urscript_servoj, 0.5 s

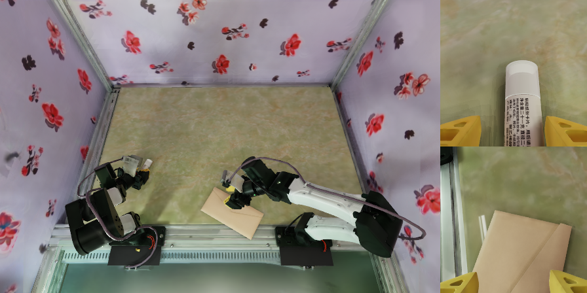R joints 53 66 34 -18 -24 -13, 124 -28 99, 2 71 -70, 97 -19 -17, 44. L joints 28 72 9 16 37 34, 262 329 23, 76 -28 -58, -36 -93 -2, 40. Camera -160 -8 937, 50 1 -86, 0 -100 -1
servoj([0.9312, 1.1505, 0.5902, -0.3197, -0.4200, -0.2251]) # right
rq_move(133) # right
servoj([0.4842, 1.2585, 0.1636, 0.2707, 0.6526, 0.5980]) # left
rq_move(145) # left

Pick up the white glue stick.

servoj([0.8462, 1.1361, 0.3830, 0.1914, -0.4916, -0.3044]) # right
rq_move(125) # right
servoj([0.4771, 1.2834, 0.1296, 0.3177, 0.6469, 0.5927]) # left
rq_move(160) # left
